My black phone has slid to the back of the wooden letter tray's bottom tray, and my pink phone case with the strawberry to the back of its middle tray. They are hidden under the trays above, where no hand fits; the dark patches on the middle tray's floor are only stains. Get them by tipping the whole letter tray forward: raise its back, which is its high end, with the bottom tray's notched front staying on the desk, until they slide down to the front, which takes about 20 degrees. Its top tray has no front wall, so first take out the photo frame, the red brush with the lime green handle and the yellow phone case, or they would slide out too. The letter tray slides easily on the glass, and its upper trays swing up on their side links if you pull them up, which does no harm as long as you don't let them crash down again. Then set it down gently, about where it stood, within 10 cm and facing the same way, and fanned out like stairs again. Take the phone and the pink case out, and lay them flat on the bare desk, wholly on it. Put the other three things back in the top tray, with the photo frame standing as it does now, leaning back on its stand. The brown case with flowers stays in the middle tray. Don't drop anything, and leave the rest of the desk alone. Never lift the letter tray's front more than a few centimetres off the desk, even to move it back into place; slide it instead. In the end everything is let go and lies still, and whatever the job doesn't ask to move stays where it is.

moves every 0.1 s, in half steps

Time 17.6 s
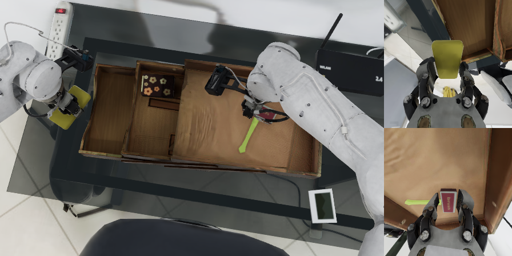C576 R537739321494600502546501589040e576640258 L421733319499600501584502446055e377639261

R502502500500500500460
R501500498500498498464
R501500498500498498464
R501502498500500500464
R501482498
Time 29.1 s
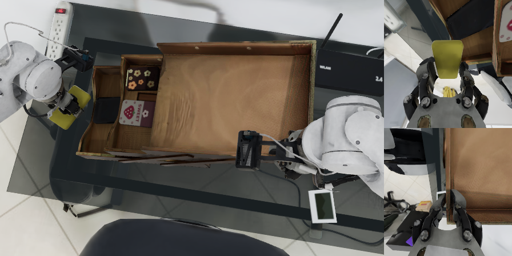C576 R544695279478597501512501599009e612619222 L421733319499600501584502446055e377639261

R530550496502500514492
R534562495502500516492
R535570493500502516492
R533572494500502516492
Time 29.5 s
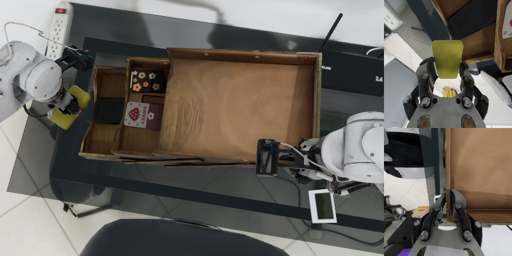C576 R551708278467595503511501599009e617628215 L421733319499600501584502446055e377639261

R531572494501502518492
R530574494501502518492
R526566495502502516492
R519558495502502514492
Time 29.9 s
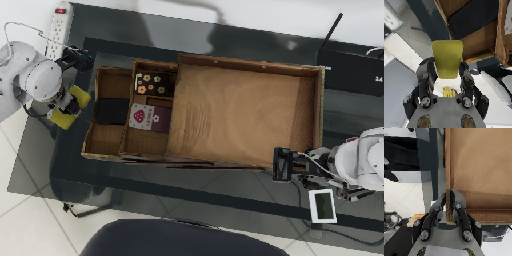C576 R557723277457590504511501599009e619635210 L421733319499600501584502446055e377639261

R514546498501502510492
R510536499500502508492
R504524501500502508492
R500516502500500508492
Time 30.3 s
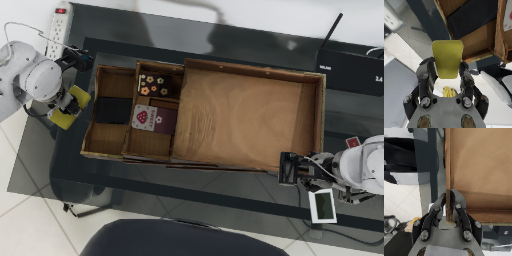C576 R559731276453588504512501599009e619638209 L421733319499600501584502446055e377639261

R499510502501500506492
R497508503
R497504503501500506492
R497504503
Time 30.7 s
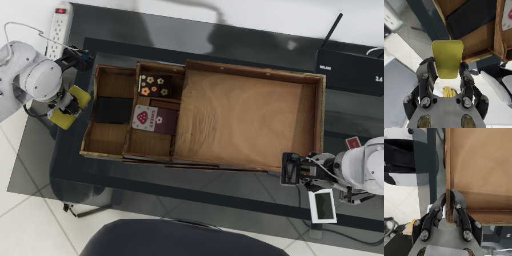C576 R560733277451587505512501599009e619639209 L421733319499600501584502446055e377639261

R496504501499500502532
R498504499499500502532
R500502498500500500524
R502500500500502500506
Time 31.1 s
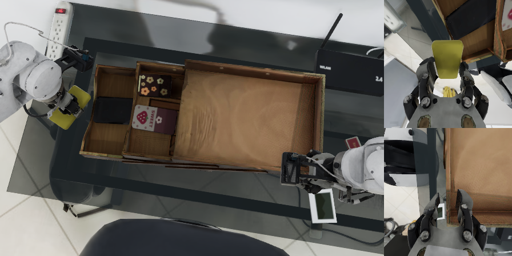C576 R560733277450586505512501599039e618639210 L421733319499600501584502446055e377639261

hold
hold
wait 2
R498474500497508497500 L516498498
R498450500497516495500 L534498495
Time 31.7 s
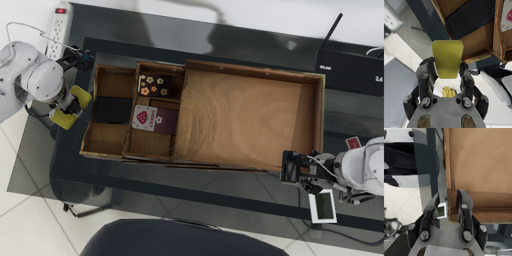C576 R560730276451587505517503598040e619638208 L422733319498600502584502446055e379639262

R515430511496526491517 L576494489
R532424519491534488517 L606492485500502500490
R563454537492536485510 L626490484500506500490
R591486551492536485500 L630490485
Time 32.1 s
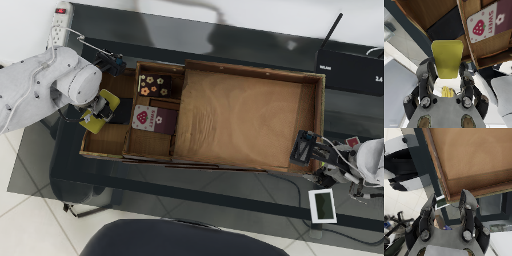C576 R569720281461592510541508591056e620635205 L443732316497600501584503445055e388641269

R608506553490540486500 L632488485
R611510554490540486500 L630488485500504498490
R606518551490538486500 L629488488
R602526550490538484500 L629490488502504500490
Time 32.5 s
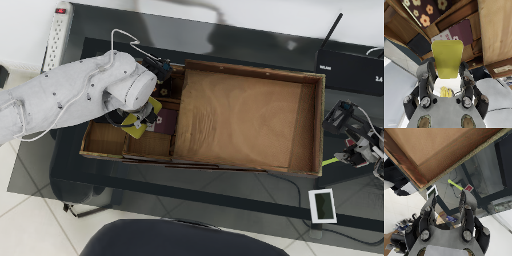C576 R591723292474596513566508574056e618634211 L470731313498600501583502444055e405644277

R589544541488540485500e485520547 L628490486
R581556535488540486500e482528550 L628488486
R565576527487538489500 L629488488500502498490
R560588526486538487500 L629488488
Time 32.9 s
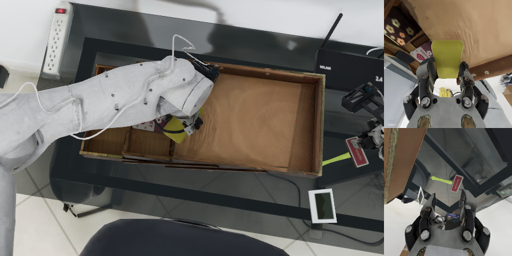C576 R607735300487599510586506551056e614638222 L497729309499600501582502442055e425646281

R548596519488536486500 L595518492500502500490e597504498
R540598512488534486500 L563544494e574514491
R526574506491522490500 L521546503
R516548504494514493500e477538522 L505536497
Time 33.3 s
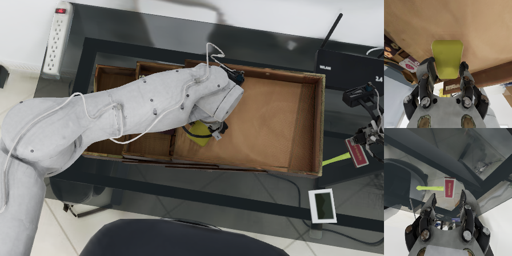C576 R614752303496600506595502532056e607646233 L508736308499600501581502441055e439648281

R509522502498508499500e490524509 L496522499
R500508500 L497514497
L498510499500502500523
L498508499500502500523
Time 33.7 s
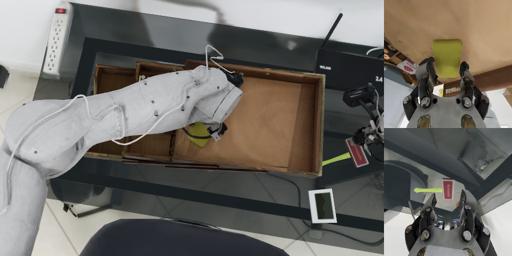C576 R615754303497600505595502530056e606649233 L508738308499600501581502441065e439649280

L498504499500500502520e505490503
L498504499500500502505e505490503
L497498505
L499498504
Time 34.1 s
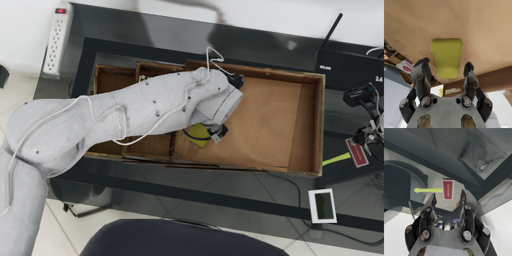C576 R615753303497600505595502530056e606649234 L508738308498600501581502441077e439648280

L499498504
L499498504
L499498502
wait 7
R500518498 L500478502500512500500
R500536498 L500456502500526500500
R500552494 L481452507500542500511
R502560493 L460458512500552500511
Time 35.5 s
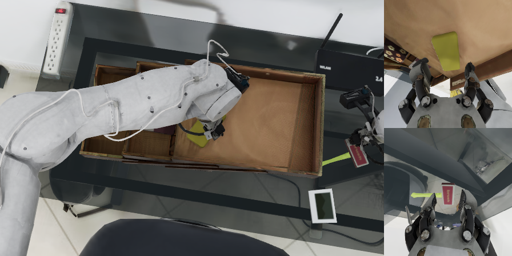C576 R615761304496600506595502530056e603653236 L506731308499600501564502423083e436643282

R502548493 L433482519500552500507
R502534493 L417500521500552500500
R501520496 L407512522500552502500
R501512496 L410510521500554500500
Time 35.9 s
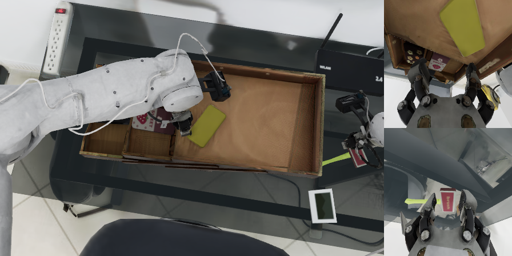C576 R615767303496600505595502530056e600657238 L489731313500600502528502404087e423639283

R501506498500502498460 L410510521500554500500
R501504498500502498460 L408512521500552502500
R500502498498500500460 L435528512500546502500
R499502496498500500465 L465544507500542500500
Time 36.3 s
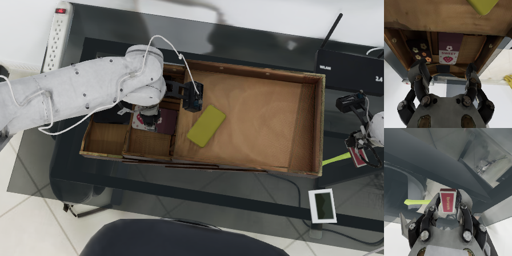C576 R615767303497600505596501529036e600657238 L475734317501600503491503401087e413637281

R499502496500500500465 L487532497498524500500
R499502496500500500465 L490516494
R499484496 L497506497
R500464498 L497506497
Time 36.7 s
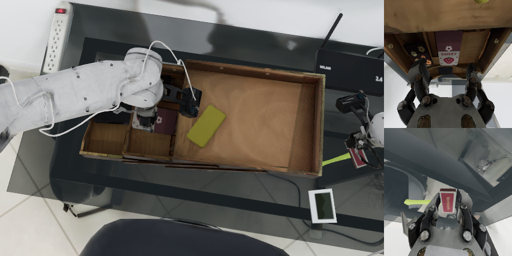C576 R615765302497600505596502529036e601656237 L474737317500600503485503401087e413638281

R502452501 L499504496
R500452502 L499504496
R500470500 L497506497
R500490500 L499506496
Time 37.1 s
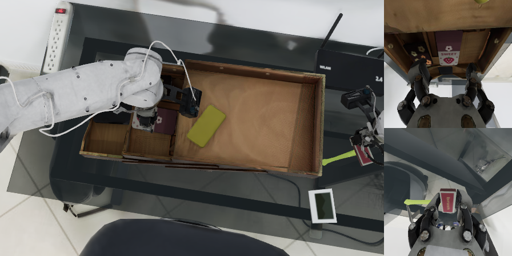C576 R615758303497600505596502529036e605651234 L474737317500600503485503401087e413638281

L499504496
L497504497
L497506497
L499506496
L499504496
L497504497
L497506497
L499506496
L499504496
L499504496
L499506496
L499522496
L499540494
L496556493
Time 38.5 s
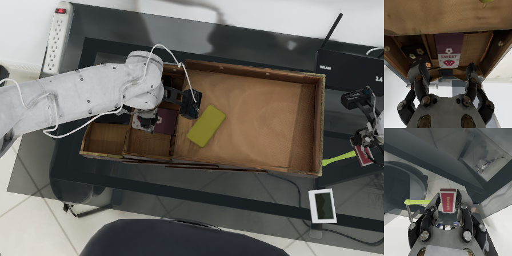C576 R615758303497600505596502529036e605651234 L474741317501600503484503401087e414640281

L496564493
L496552493
L496538493
L499524496
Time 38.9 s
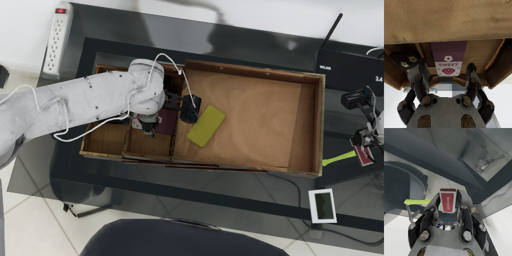C576 R615758303497600505596502529036e605651234 L474750317500600503484503401087e416644281

L499516494
L499510496498500500460
L497508497498500500460
L497506497500500500460
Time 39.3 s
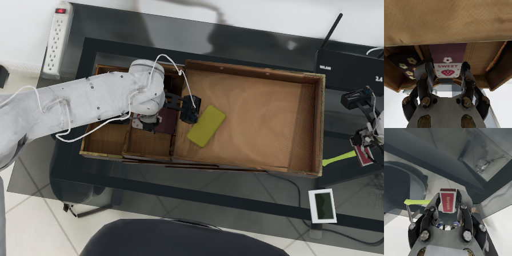C576 R615758303497600505596502529036e605651234 L474751317501600502484503401062e417645281

L499506494500500500460
L499506494498500500460
L499506494498500500460
L499492496
